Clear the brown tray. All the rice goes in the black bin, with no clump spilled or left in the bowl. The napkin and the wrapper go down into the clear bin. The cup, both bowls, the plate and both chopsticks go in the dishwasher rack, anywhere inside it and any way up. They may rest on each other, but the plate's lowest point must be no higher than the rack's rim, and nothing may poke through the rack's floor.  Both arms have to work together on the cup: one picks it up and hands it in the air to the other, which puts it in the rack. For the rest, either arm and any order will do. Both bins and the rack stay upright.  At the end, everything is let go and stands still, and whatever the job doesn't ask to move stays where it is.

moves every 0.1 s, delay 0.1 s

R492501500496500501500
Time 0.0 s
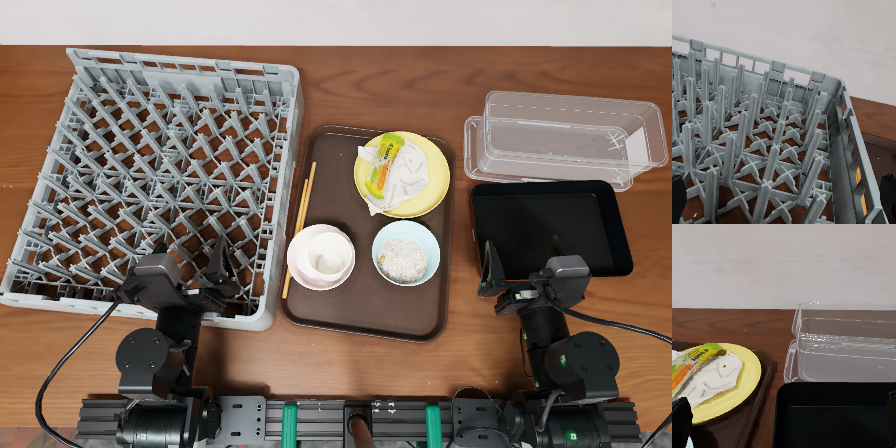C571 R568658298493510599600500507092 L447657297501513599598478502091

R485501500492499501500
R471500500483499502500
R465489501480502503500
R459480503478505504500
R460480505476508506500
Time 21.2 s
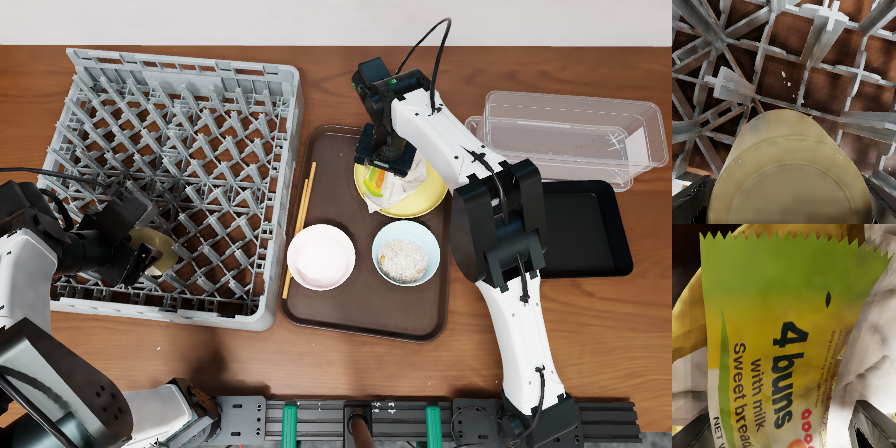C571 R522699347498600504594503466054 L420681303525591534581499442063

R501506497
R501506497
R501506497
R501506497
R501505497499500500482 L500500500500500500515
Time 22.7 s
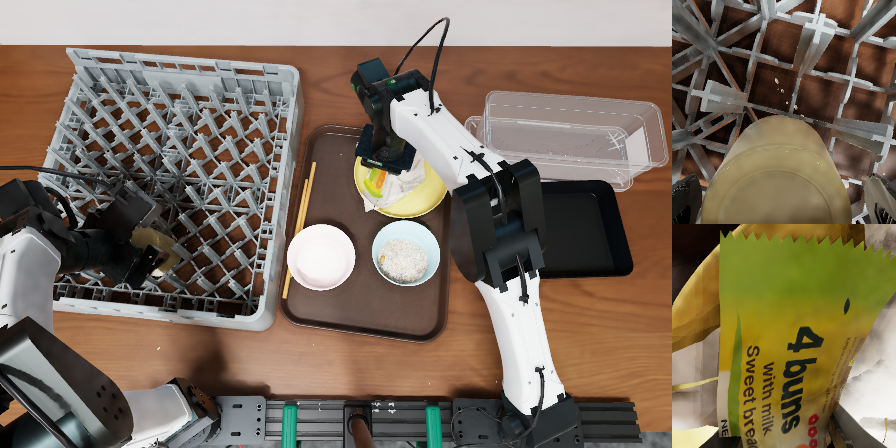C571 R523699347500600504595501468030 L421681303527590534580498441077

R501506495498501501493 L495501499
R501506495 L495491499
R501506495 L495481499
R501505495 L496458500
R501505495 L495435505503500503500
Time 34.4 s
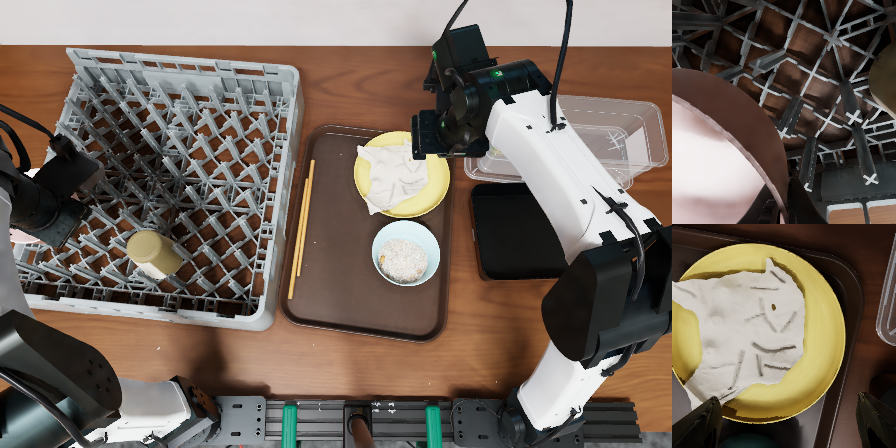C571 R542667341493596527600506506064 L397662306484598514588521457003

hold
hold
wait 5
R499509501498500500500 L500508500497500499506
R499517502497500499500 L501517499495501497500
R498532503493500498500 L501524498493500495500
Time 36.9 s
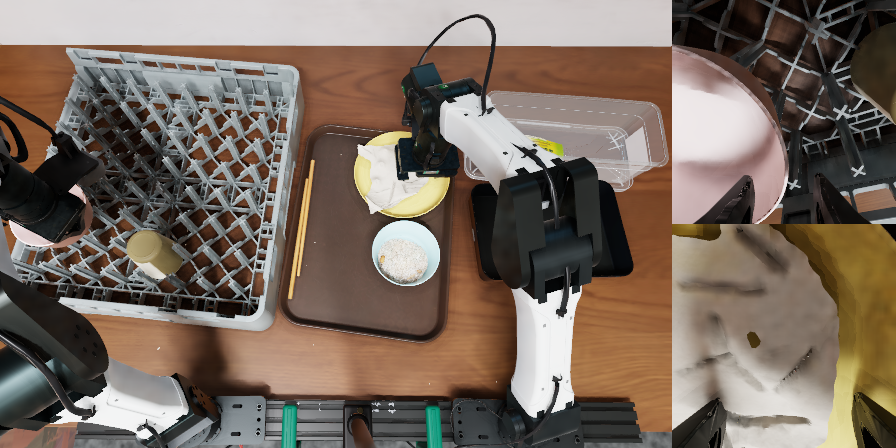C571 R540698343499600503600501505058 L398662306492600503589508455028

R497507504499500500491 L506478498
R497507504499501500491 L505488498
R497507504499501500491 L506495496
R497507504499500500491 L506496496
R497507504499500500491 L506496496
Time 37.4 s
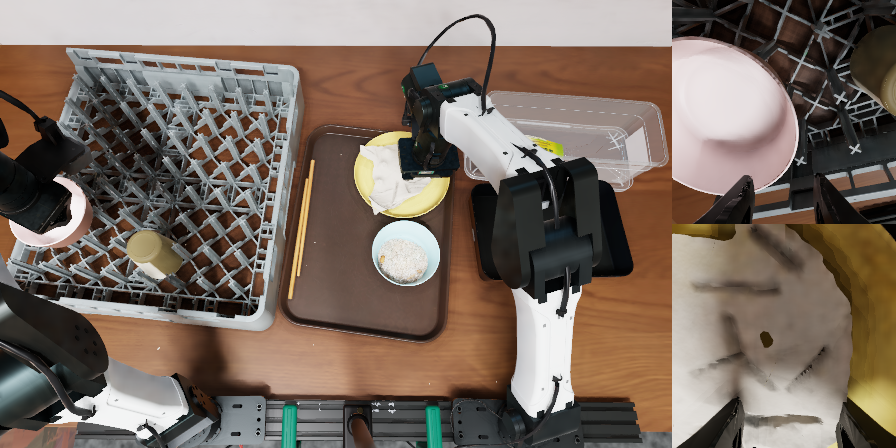C571 R540698343499600503600501505040 L397655306491599504589510455028

R497507503499500500491 L506496496
R497507503499501500491 L506496496
R497508503498501500491 L506496496
R498508502498500499491 L505496497
R498509501498500499491 L504496498
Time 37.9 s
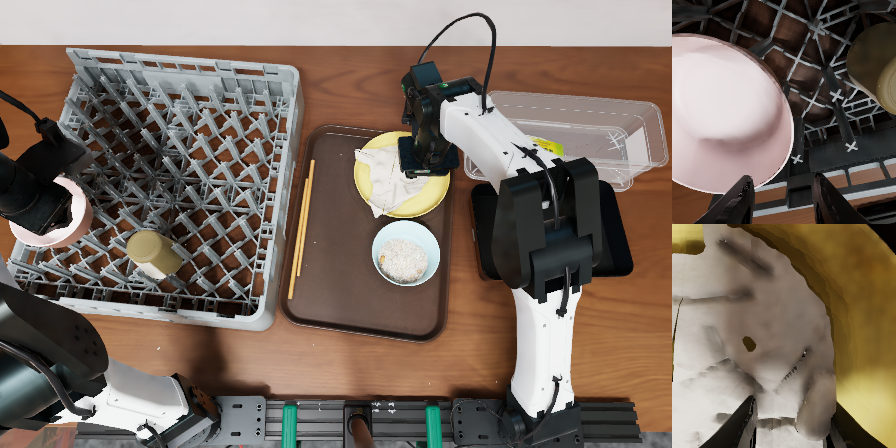C571 R540698344499600504600501505029 L398655306492600503589509455028

R498510502498500499491 L504497499
R498510501498500499491 L503498499
R498510501498501499491 L503499499
R498510501498500499506 L503499499
R498510501 L503499499
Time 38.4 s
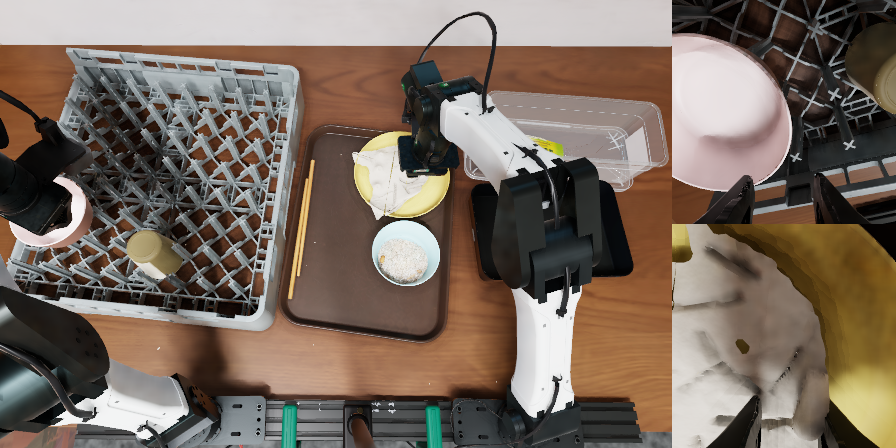C571 R540698344499600504600501505025 L398654305491600504589509455028

R498510501 L503499499
R498510501 L503499499
R498510501 L502499499
R498510501 L502500499
R498510501 L501501499
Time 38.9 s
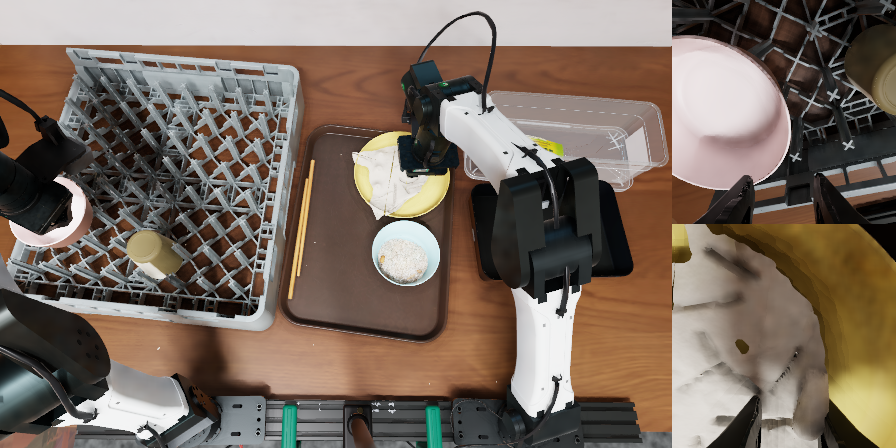C571 R540698344499600504600501505025 L398654306491599504589510455028

R499510499 L501501499
R499509498 L501501498
R500509498
R500509498
R500509498
R500499498499500500500
R501488498501501500500
R502468499504501501500
R502447500507500502500
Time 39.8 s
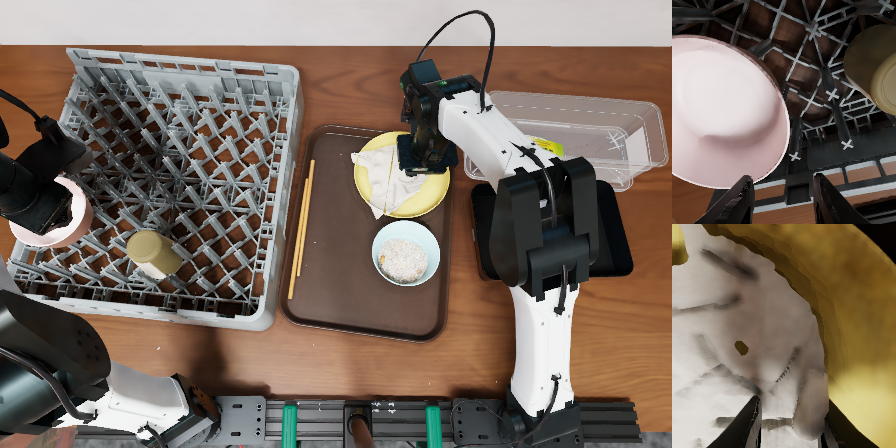C571 R540698344499600503600501505025 L399654305491599504589510455028

R502427503511500503500 L509503502500497498500
R501412510516500504500 L518503504500493497500
R501407512518501505500 L537506509501485493500
R503410510517501504500 L551507512501478490500
R506414507515501504500 L566509516501470486500
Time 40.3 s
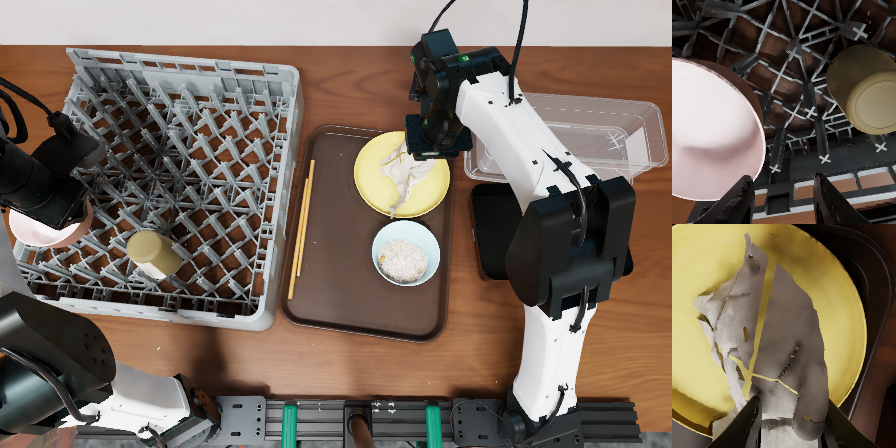C571 R540676344497599510600502506025 L406654308494600505592507461028

R508416506515501504500 L573510519502464484500
R522423507516504503500 L578510520502460483500
R536428508517506503500 L578510521501458482500
R558447508515510501500 L578509523501457482500
R571463508513513500500 L578510522500456481500
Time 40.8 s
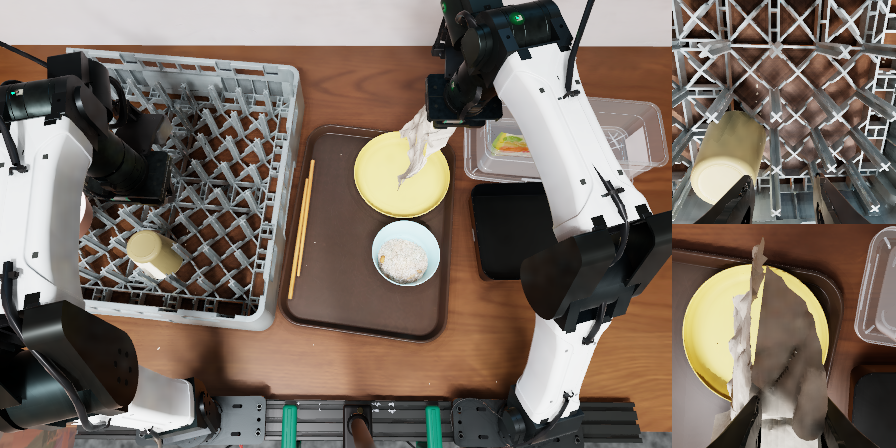C571 R545653346495597523600505502025 L438657316510599508599490497028

R575477506512514498500 L578509520500456481500
R574487502509513498500 L577509519498456480500
R573491500507513497500 L576511517498459481500
R573490500508513497500 L575516515497462481500
R573489501508513497500 L572526510498473484500
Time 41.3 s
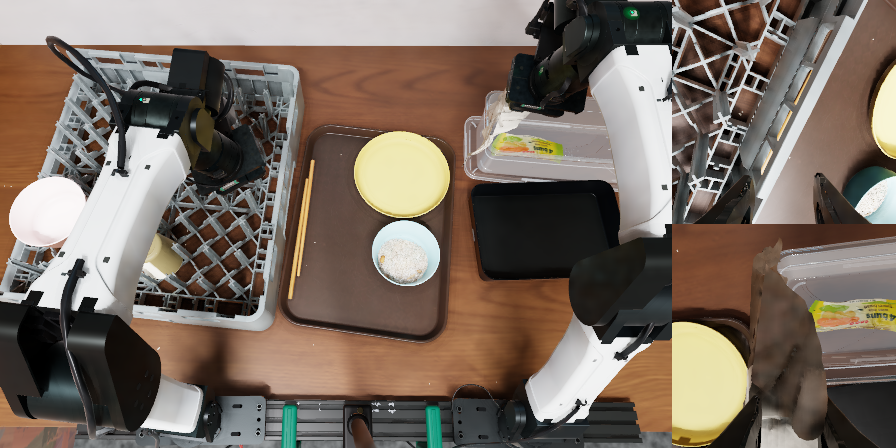C571 R575649351501594535598506481025 L472660326527594523586466537028

R573488500508513496500 L569535506498482486500
R571487500508512496500 L560544501499493490500
R569490501508512497500 L552551499499501494500
R556492501506510497500 L536549496498504498500
R544495502505507497500 L524541496498504500500
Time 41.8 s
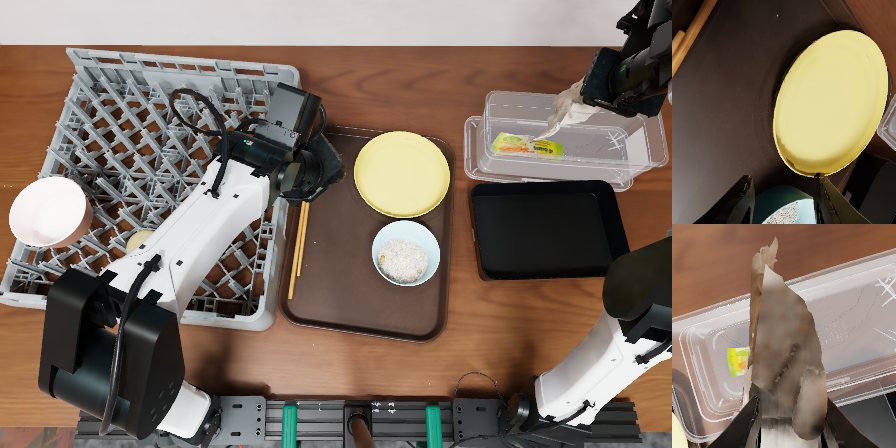C571 R603648353511590542593506463025 L501670329541585534574448542028

R525494503504503498500 L511527498498502501500
R514491503503501498500 L503519500
R508489502503500498500 L499516500498500502500
R507489502503500498500 L499516500498500502500
R506491500503500498500 L499516500498500502500
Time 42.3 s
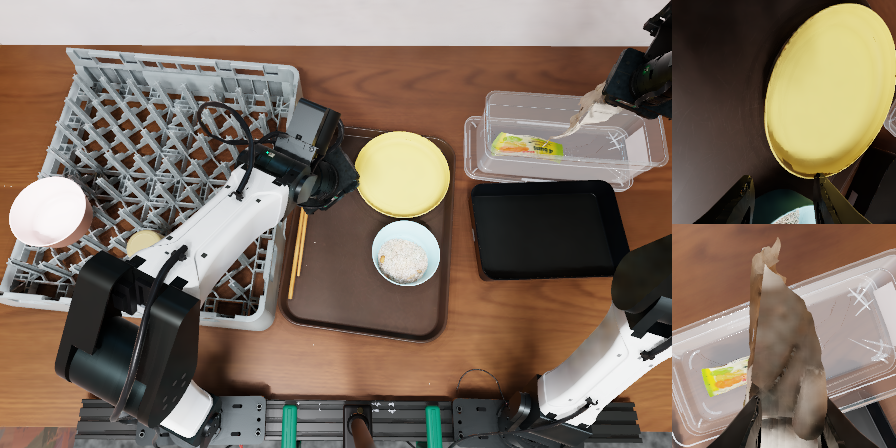C571 R610649354514590542591505459025 L505675329543584533575447540028

R506490500503500498500 L499516500498500502500
R506491500503500498500 L499516500498500502500
R506491500 L498514499497500502500
R506491500 L499511500
R506491499 L499510500
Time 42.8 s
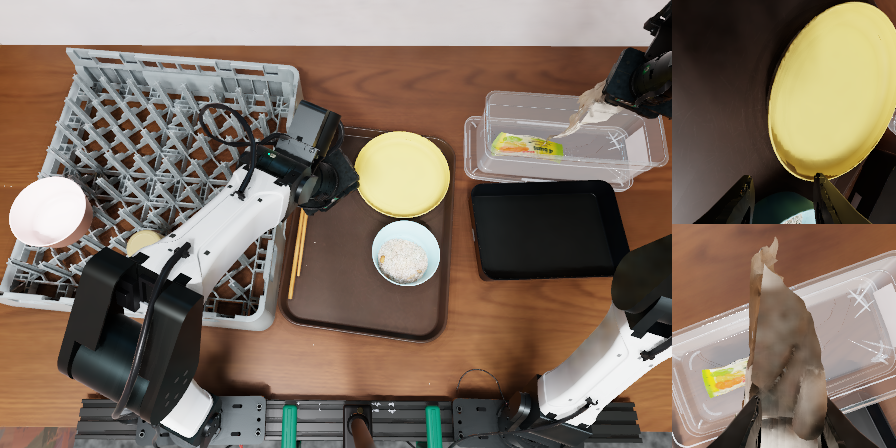C571 R610649354514589543591505459025 L505676329542585532575447540028

R506491499 L499509501
R506491499 L499509501
R506491499 L499509501
R506491499 L499509501
R506491499 L499509501
R506491499 L499509501
R505492499 L499509501
R504492498 L499508501
R503493498 L499506501
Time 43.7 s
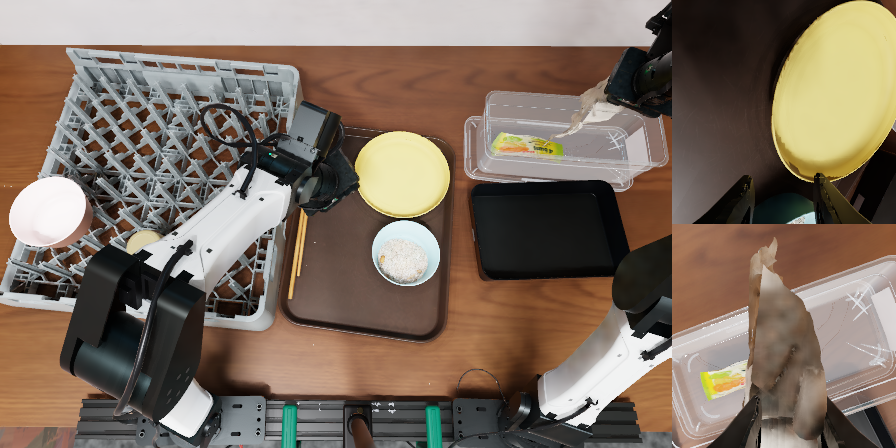C571 R611649354514589543591505459025 L505678328542585531575448541028

R502493498 L499502501
R502493498
R502493498
R502493498
R502493498
R502493498
R502502499499501500500 L503508503499500501500
R502512499497501501500 L507515505498500502500
R502529500493501502500 L514525508496500503500
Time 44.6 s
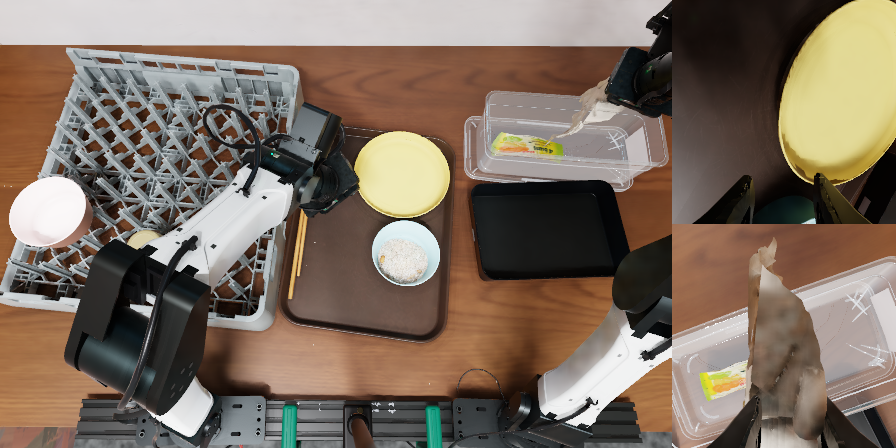C571 R611649354514589543591505460025 L505681328541587529576450542028

R502547501489501504500 L521527513496500504500
R502562502485501505500 L522523516498500503500
R501567501484501505500 L519520516498499503500
R506558499486501505500 L514516515499498503500
R510547498488501504500 L512513514
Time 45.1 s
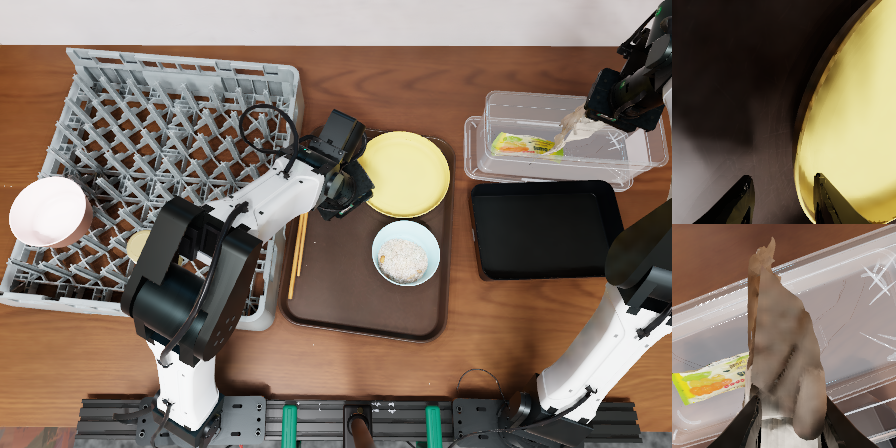C571 R611668355510595530591503459025 L512694330537591520579458545028

R519535499492501502500 L509512511500499502500
R526528499494500501500 L509511511501499502500
R528526497494500501500 L507506511
R528529497493499501500 L504506506
R524526498494499501500 L502506504500499502472
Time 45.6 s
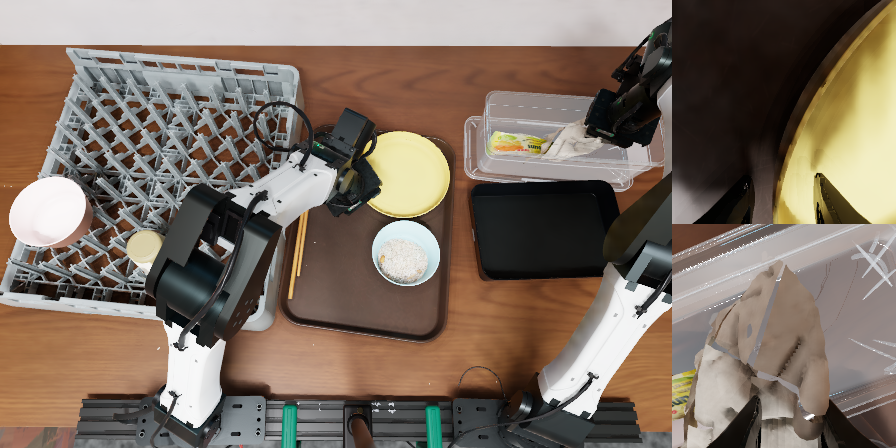C571 R620682354508598519590501457025 L515698333537591519579459546028

R521522498495499501500 L501506503500499502472
R513513499497499500500 L502503504501499502491
R506506499 L500505503501499503492
R502502499499499500521 L500504503501499503492
R501501500499499500521 L500504503
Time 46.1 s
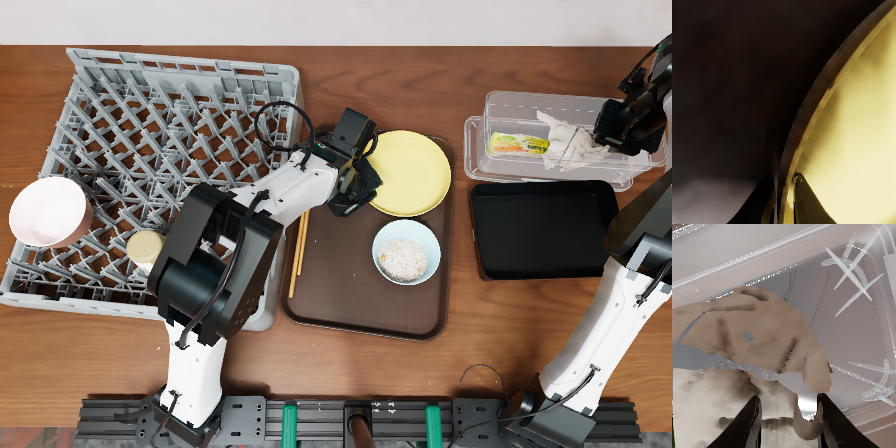C571 R626688354507599515590500457030 L515698333537591519579459546008

R501502500499500500511 L500505503
R501502500 L500505503
R500504498 L500505503
R500504498 L500504503
R500504498 L498494503
R500504498 L496484504
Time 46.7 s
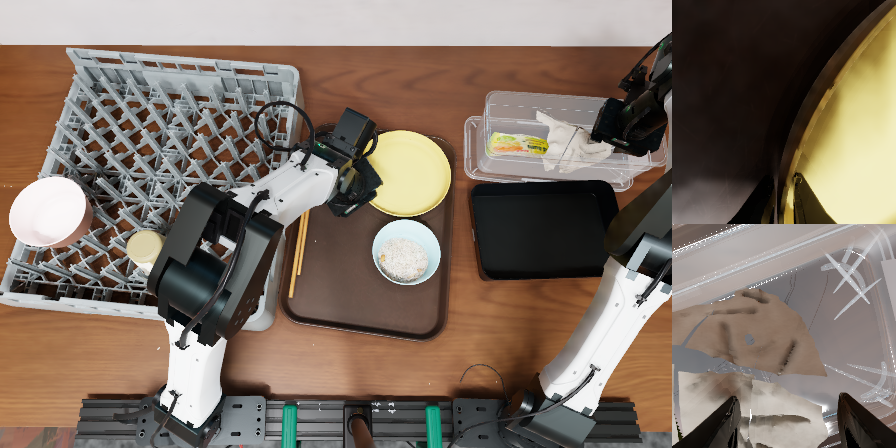C571 R626688354507599515591500458046 L515698333537591519579459546008

R492497499500500500500 L492461506
R484490499501500500500 L488440508
R471476499504500500500 L483420510504499501493
R458458502508500499500 L479409516507498499495
R458435504513501497500 L465409521511495497495
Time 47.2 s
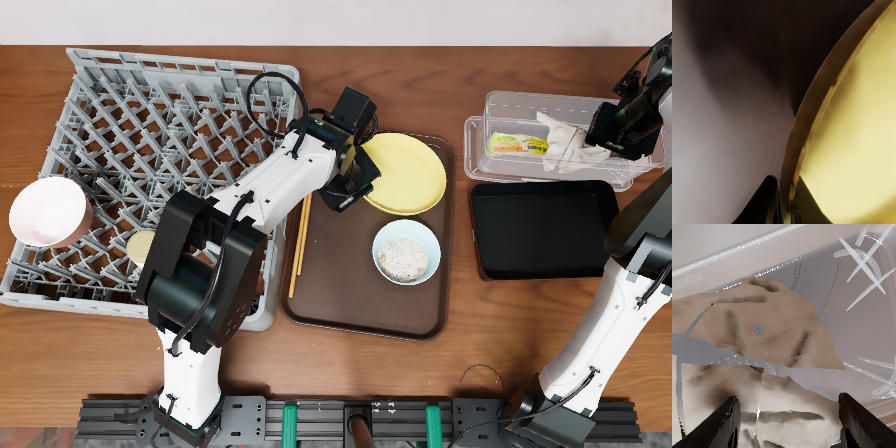C571 R623688353506599515591501458046 L511686330531594510580468550006

R465424503515501496500 L452413519514492496495
R464435486510497498500 L434437513513487497495
R458451471504492500500 L425459508512485498495
R443480458495485503500 L418480500509483500495
R432500453489479505500 L417492496507483501495
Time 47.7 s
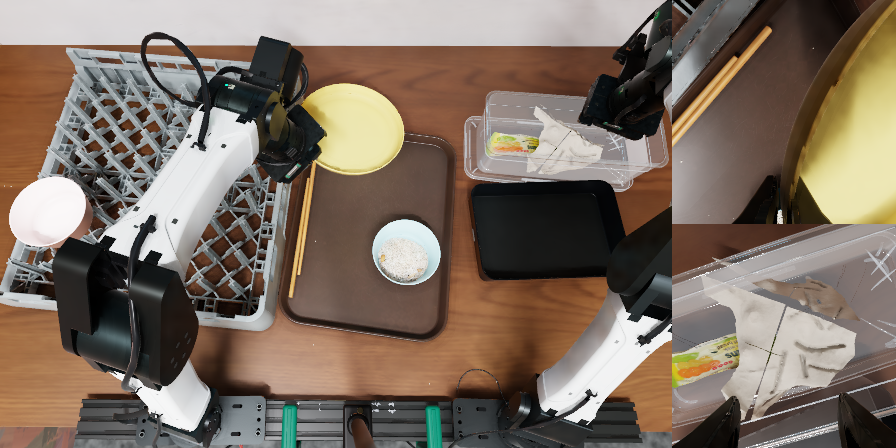C571 R607663350509595529593502464046 L487664335531592525569460561006

R426512449485475507500 L418493496507483501495
R426514449484474507500 L418491496507484501495
R427512448485474507494 L419489497508484501495
R427510448486474507494 L420490496508484501495
R428510446486475507500 L422490495508485501495
